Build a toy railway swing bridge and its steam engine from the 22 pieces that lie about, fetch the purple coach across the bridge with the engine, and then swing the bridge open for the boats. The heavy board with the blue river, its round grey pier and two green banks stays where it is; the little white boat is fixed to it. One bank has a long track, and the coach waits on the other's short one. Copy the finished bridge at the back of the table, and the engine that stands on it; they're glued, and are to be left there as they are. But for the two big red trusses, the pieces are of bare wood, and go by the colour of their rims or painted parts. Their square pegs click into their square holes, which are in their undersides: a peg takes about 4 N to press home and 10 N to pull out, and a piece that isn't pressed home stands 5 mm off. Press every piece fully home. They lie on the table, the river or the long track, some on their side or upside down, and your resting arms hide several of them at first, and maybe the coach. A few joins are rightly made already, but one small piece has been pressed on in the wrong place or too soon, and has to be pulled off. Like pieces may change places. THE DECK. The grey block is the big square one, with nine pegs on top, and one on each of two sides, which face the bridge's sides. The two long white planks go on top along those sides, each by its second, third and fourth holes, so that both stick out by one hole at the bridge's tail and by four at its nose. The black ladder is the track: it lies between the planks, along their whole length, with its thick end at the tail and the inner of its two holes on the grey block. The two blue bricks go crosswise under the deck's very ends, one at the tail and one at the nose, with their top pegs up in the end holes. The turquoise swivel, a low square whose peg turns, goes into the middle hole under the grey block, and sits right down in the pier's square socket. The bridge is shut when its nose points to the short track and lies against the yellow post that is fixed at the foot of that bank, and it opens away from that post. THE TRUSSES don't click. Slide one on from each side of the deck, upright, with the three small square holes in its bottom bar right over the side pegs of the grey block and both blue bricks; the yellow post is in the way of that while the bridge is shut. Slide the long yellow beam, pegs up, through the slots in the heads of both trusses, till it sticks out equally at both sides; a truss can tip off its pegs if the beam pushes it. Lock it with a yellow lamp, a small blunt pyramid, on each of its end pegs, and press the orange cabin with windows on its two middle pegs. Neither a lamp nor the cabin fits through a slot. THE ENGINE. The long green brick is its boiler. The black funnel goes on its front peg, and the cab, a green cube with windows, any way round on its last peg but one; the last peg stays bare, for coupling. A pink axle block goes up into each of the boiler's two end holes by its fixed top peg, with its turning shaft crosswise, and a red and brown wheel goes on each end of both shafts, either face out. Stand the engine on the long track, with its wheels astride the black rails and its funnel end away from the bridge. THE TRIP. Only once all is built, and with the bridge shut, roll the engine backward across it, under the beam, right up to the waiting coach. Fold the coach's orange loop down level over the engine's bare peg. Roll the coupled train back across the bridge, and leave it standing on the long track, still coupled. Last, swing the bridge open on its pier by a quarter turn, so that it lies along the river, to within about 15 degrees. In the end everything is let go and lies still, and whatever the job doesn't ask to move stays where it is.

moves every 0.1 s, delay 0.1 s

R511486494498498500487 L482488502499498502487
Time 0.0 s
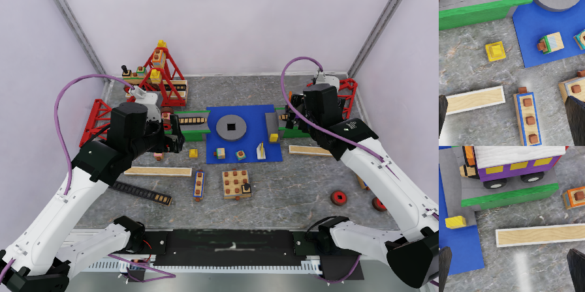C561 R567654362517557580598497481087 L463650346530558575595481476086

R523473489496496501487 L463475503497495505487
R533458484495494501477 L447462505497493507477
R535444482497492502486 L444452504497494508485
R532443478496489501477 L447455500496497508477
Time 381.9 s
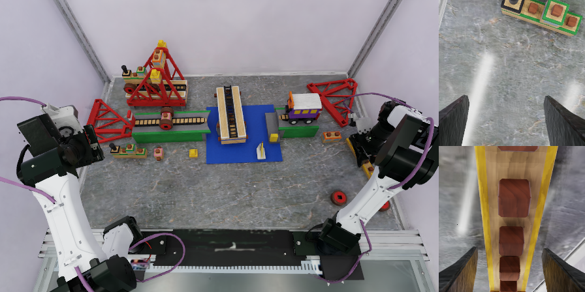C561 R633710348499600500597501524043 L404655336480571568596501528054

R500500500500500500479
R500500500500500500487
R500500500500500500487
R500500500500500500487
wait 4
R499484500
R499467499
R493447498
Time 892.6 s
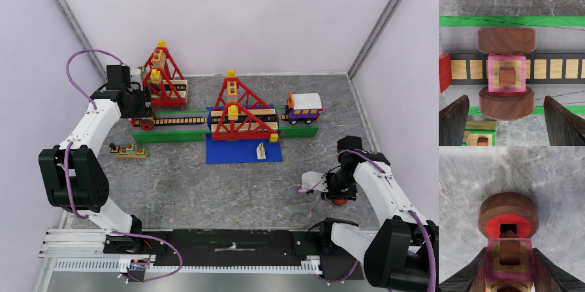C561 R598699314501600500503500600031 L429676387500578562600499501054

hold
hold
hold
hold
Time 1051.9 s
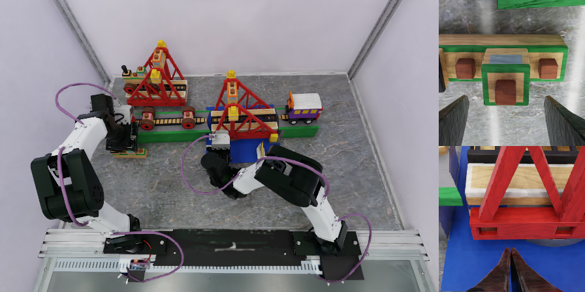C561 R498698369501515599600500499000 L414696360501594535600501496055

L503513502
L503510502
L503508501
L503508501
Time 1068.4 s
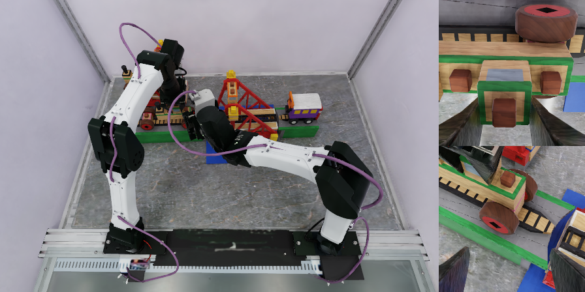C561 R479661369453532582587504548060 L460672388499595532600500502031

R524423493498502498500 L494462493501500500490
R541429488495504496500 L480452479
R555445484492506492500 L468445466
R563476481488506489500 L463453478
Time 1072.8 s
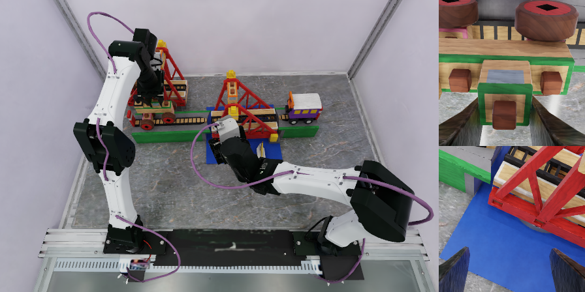C561 R501674354465534587590487541060 L444664388497595532600503503031

R453491506516497509500
R451484507516496511500
R449479507516496512500
R450478507515496513500
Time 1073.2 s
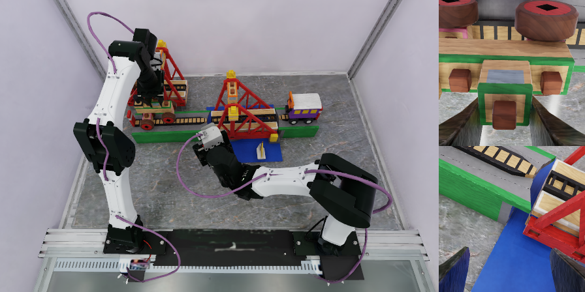C561 R487676356460521589589487543060 L444664388497595532600503503031

R450482505514496512500
R451485504513496512500
R452488503513496512500
R452490502512496512500
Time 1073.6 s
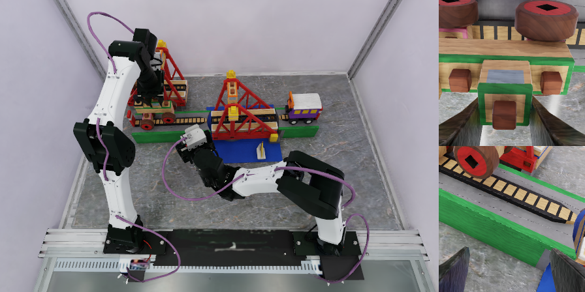C561 R471674359455506589589492545060 L444664388497595532600503503031

R452491502511496512500
R455493501510495511500
R468493499508496509500
R474498498507496507500
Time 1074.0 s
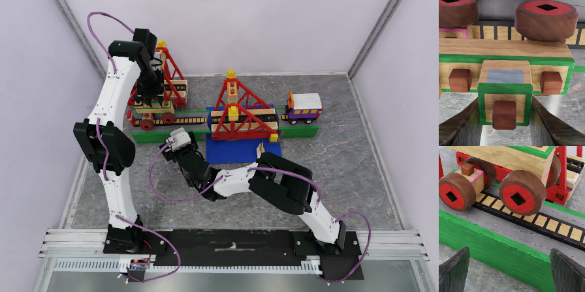C561 R457673361453493588588498547060 L444664388497595532600503503031

R476500497506496506500
R474502496506496506500
R476505495505496504500
R480506494504496503500
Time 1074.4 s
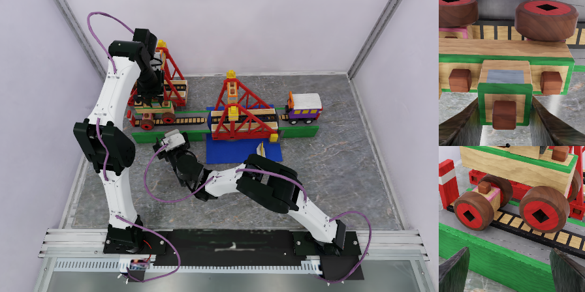C561 R450674363454485587588502547060 L444664388497595532600503503031

R484504494503496502500
R486502495503496502500
R486502495503496502500
R486504494503496501500
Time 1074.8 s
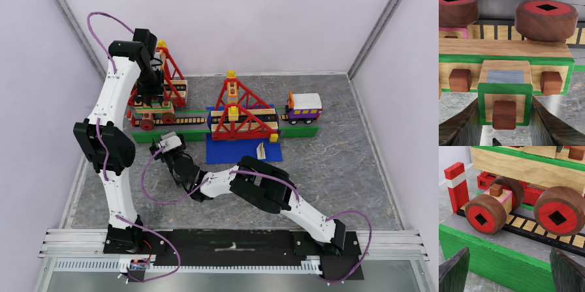C561 R447675363454482587588504548060 L444664388497595532600503503031

R485506494503496501500
R488506493502496500500
R490504493502496499500
R493503492502496498500
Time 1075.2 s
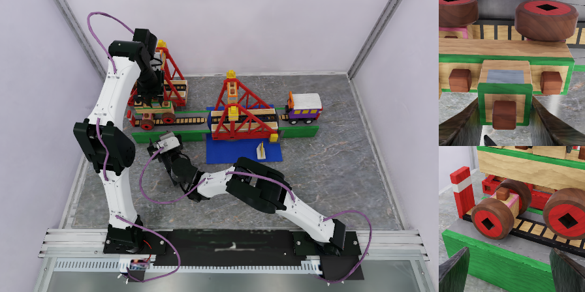C561 R445676363454480586588506548060 L444664388497595532600503503031

R493502493502496499500
R493502493502496499500
R493502493502496498500
R493503493502497498500
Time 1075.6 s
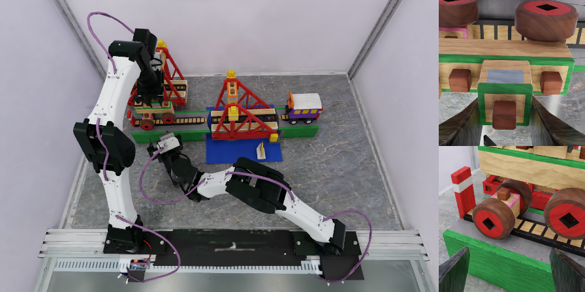C561 R444676363454480586587506548060 L444664388497595532600503503031

R495502494501497498500
R497501497
hold
hold
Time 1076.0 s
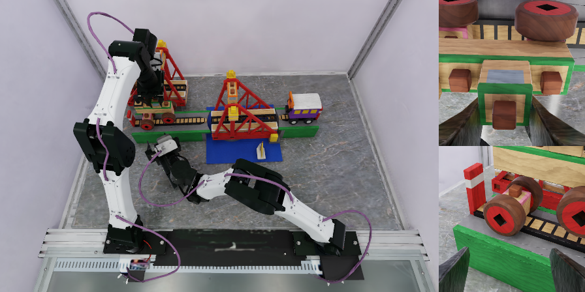C561 R442676361451479584586504551060 L444664388497595532600503503031

R502501502
R502500502
R502501502
R502500502
R502501502
R502501501
hold
L503502499498500499490
L506504499496500498490
L508506499494500498490
L508510498493499498490
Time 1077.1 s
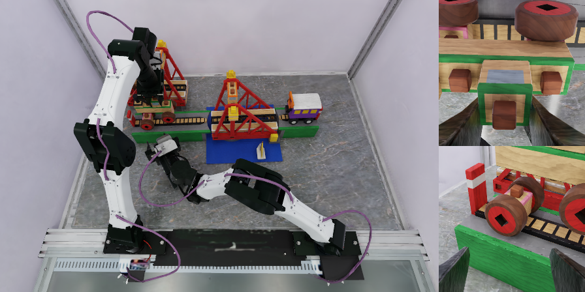C561 R442676361450479584586504552060 L444663389497595532600502503031

L506515496493499498490
L505516494494499498490
L504513495496499498490
L504512495497499499490
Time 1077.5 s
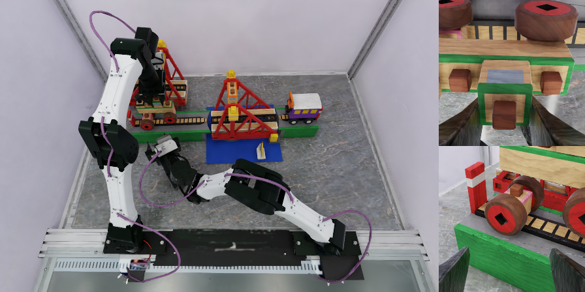C561 R442677361450479584586504552060 L445665389498596528600502502031

L504508497
L504504500
L504501500
R500498500 L503501500
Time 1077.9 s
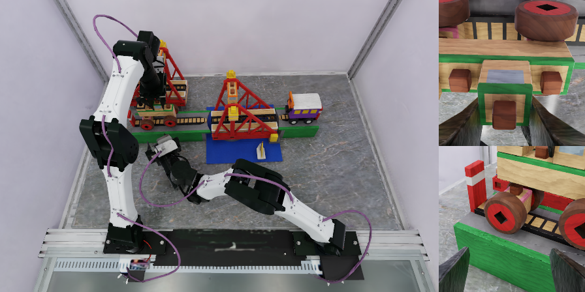C561 R442677361450480584586504552060 L445668388498597526600502502031

R500498500 L503500499
R500498500 L502497499
R500498500 L502495499
R500497500 L501494499
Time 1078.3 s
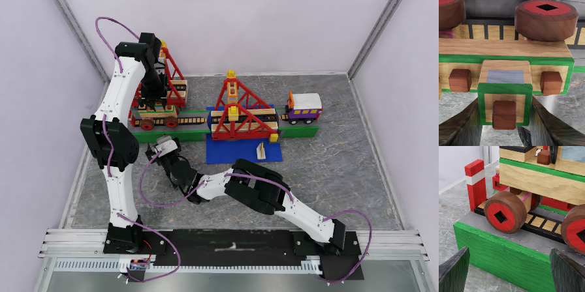C561 R442677361450480584586504552060 L446669388498597525600501503031

R500498500 L500495499
R500498500 L500496499
R500498500
R500498500
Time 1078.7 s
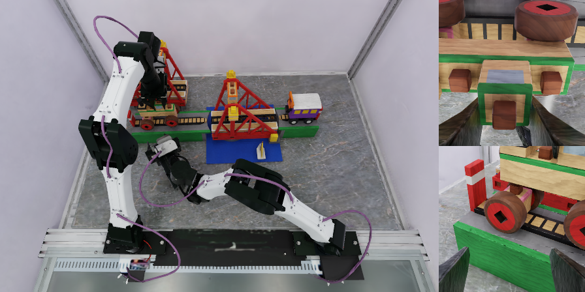C561 R442677361450480584586504552060 L446668388498596527600501503031

R500498500
R500498500
R500498500
R500498500
R500498500
R500498500
R500498500
R500498500
R500498500
R500498500
hold
R500498500
R500498500 L497499500
R500498500 L495497501500499500490
R500498500 L495499501
L497502502
L497504501
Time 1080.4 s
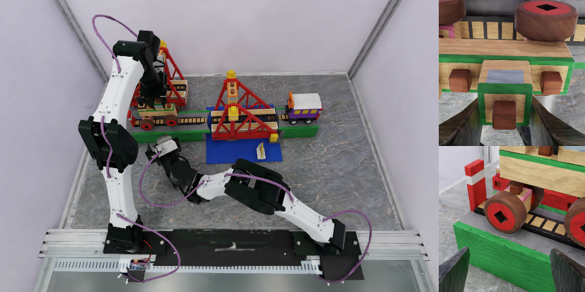C561 R442677361450480584586504552060 L446667388498596527600501503031

L497504501
L497504501
L497504501
L497504501
L497504501
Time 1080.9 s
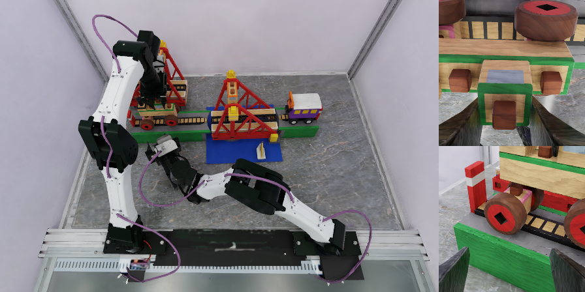C561 R442677361450480584586504552060 L446667388498596527600501503031

L498504501
L498502502
L498501502
L498499502
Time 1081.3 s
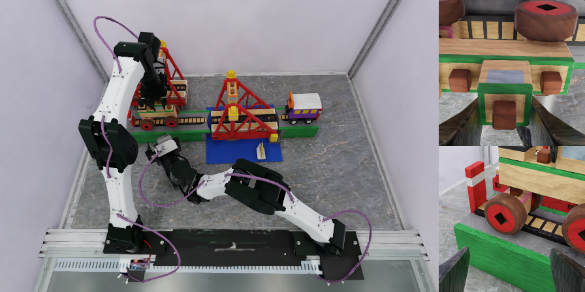C561 R442677361450480584586504552060 L446668387498597526600501504031

L499499501
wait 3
L502502500
L504504499
L504504500
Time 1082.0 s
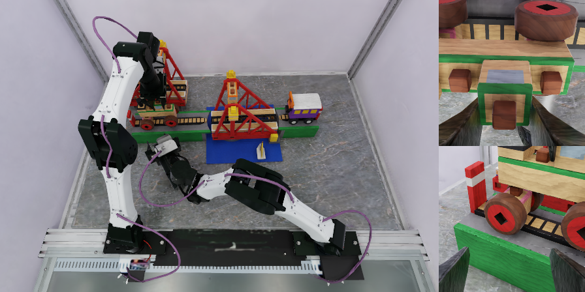C561 R442677361450480584586504552060 L445669388498596526600501504031

L504503499
L504501500
L503502499
L504502500
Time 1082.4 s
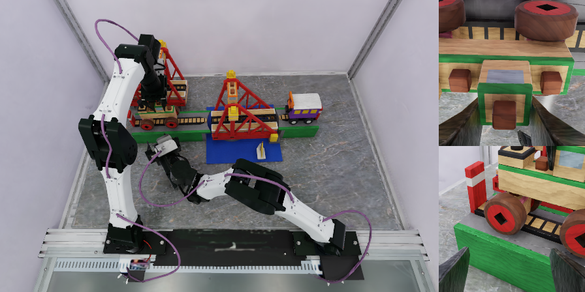C561 R442677361450480584586504552060 L445671388498597526600501504031

L504500500
L504499499
L504499499
L504499499
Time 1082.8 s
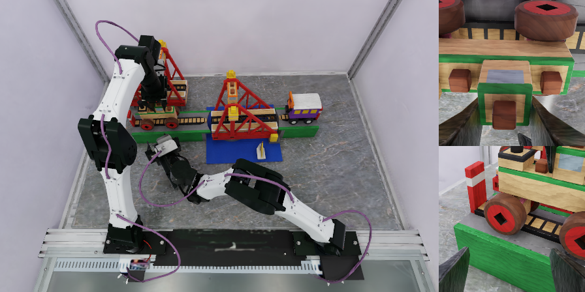C561 R442677361450480584586504552060 L445671388498597526600501504031

L504499499
L504499500
L503499500
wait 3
L501502500
L500505500
L499514496496500500490
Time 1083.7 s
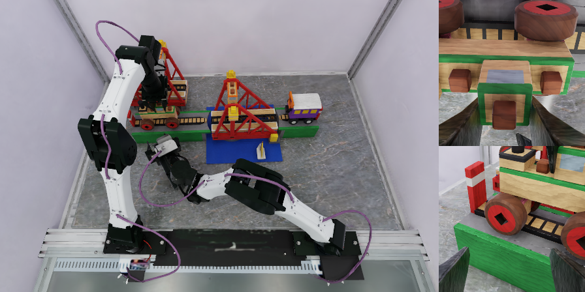C561 R442677361450480584586504552060 L446671388498596527600500504031

L498523492492500501490
L497530489488500502490
L497534486486500502490
L497536484484500502490
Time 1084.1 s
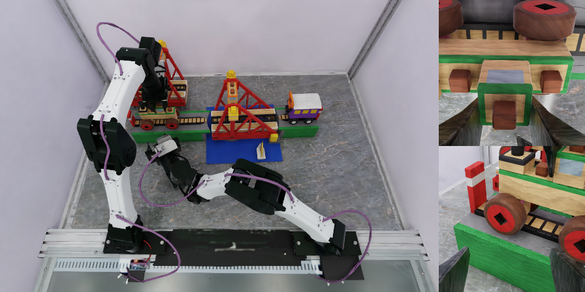C561 R442677361450480584586504552060 L445672388498596527600501504031

L497536483484500502490
L497539482483500502490
L496541481481500503490
L496544479480500503490
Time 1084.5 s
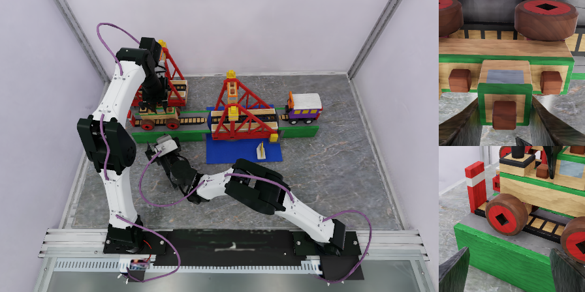C561 R442677361450480584586504552060 L446672388499596527600500504031

L495546478479500503490
L495549477478500503490
L495552475477500504490
L495552475476500504490
L495552475476500504490
L495552476476500504490
L495552476477500504490
L495552477477500504490
L495552476477500504490
L495552476477500504490
L495552476477500503490
L495552476477500503490
L496544479480500503490
L497537483483500503490
L497529486486500502490
L498522489490500502490
L498514493493500501490
L499507496496500501490
L500502498498500500490
L500497500501500500490
L500498499500500500490
L500499498
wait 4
L500500499499500500508
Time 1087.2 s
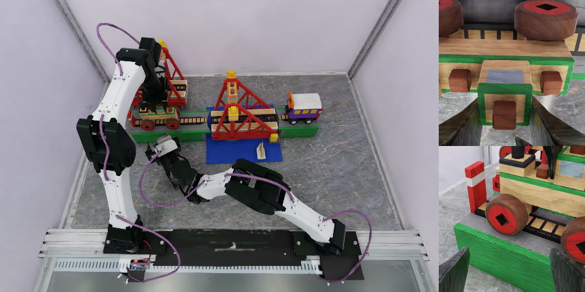C561 R442677361450480584586504552060 L446672388499596527600500504031

L500500500
L500500500500500500516
L500500500500500500515
L500500500500500500512
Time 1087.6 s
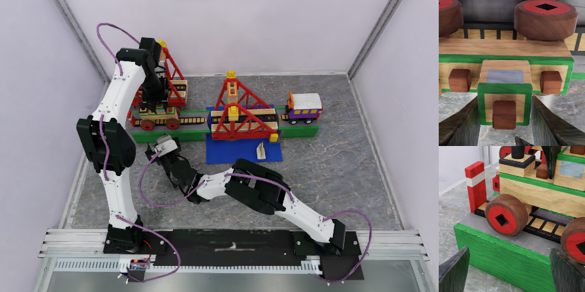C561 R442676361450480584586504552060 L446672388499596527600500504039

hold
L500503500
L500503500
L500494499
L500484497
L500469496501500500500
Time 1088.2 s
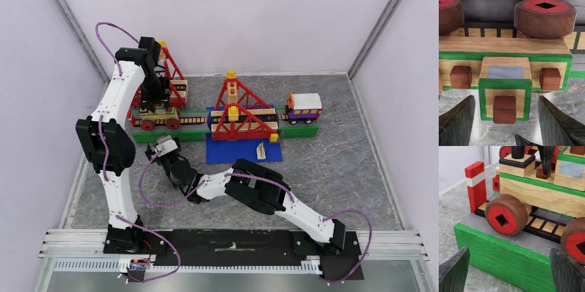C561 R442676361450480584586504552060 L446671387499596528600500504045

L500460494503501501500
L499468493506502502500
L498480493508502502500
L497498494507502502500
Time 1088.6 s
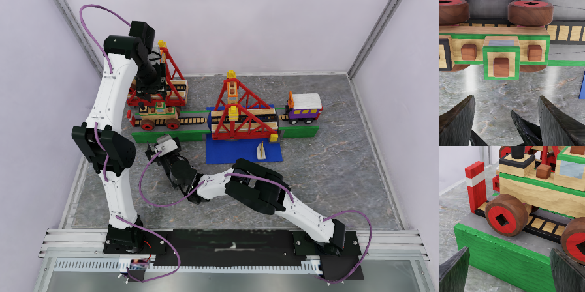C561 R442676361450480584586504552060 L447657387501593537600498504045

L497502500509501502500
L497505509511501502500
L498509513510501502500
L498512514509501502500
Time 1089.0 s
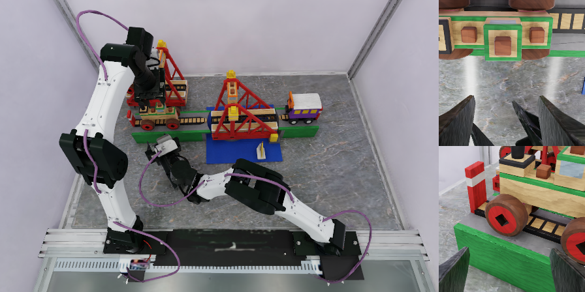C561 R442676361450480584586504552060 L446657383501591541600498503045

L498511513508501503500
L498508512508502503500
L498503511507502503500
L498500510506502502500
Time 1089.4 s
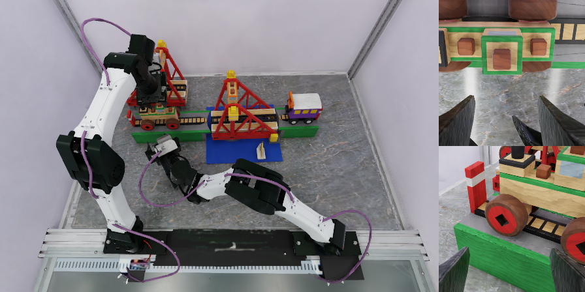C561 R442676361450480584586504552060 L447661384501589545600498503045

L497499509505501502500
L497501507503501502500
L497502505502501503500
L497502504502501503500
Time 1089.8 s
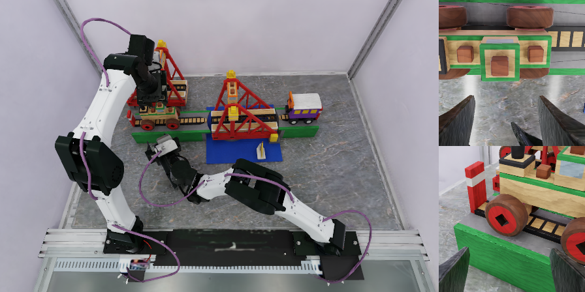C561 R442676361450480584586504552060 L447661386501588548600498502045

L497502504
L498502502
L499500502
hold
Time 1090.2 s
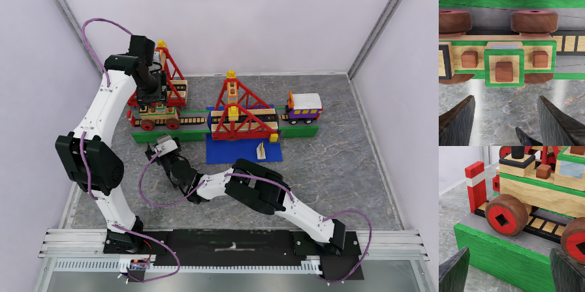C561 R442676361450480584586504552060 L446661387499587549600500502045

hold
hold
hold
L499508502
L497514505500498499500
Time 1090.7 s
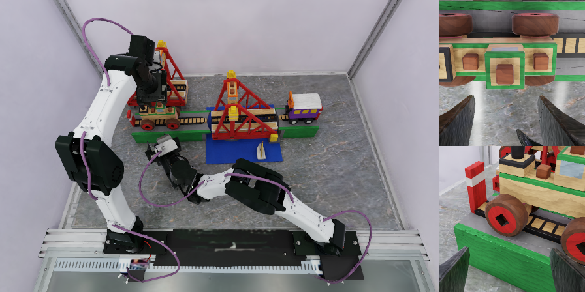C561 R442676361450480584586504552060 L446661387499587550600500501045

L497518507
L497513508
L498510508
L498509508
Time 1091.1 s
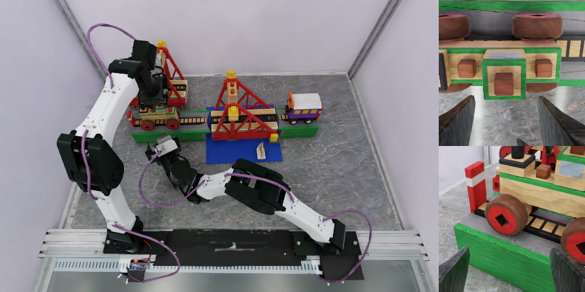C561 R442676361450480584586504552060 L446666388499587549600500501045

L498512507
L498511506
L498511507
L497513506
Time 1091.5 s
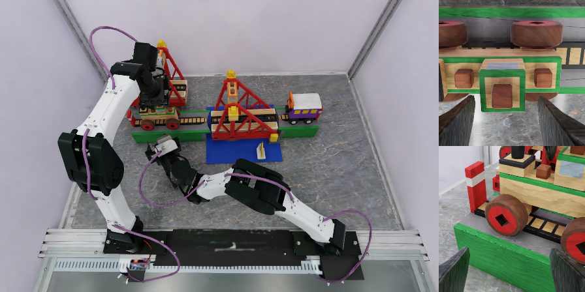C561 R442676361450480584586504552060 L446668389499587550600500501045

L497512506
L497510505
L497507504
L497507504
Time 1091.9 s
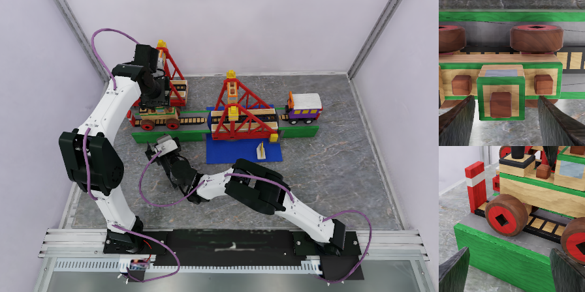C561 R442676361450480584586504552060 L446669389499586551600500501045

L497507503
L497508502
L497508502
L497507502
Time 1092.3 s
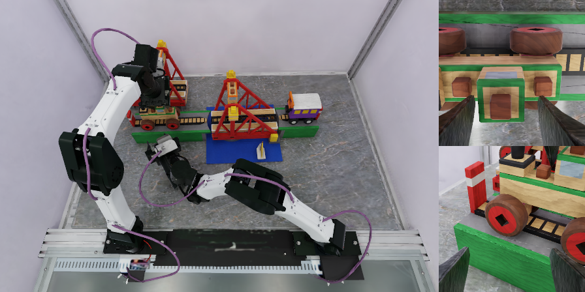C561 R442676361450480584586504552060 L446669390499586551600500501045

L498507501
L499507501
L501504500
L501502500
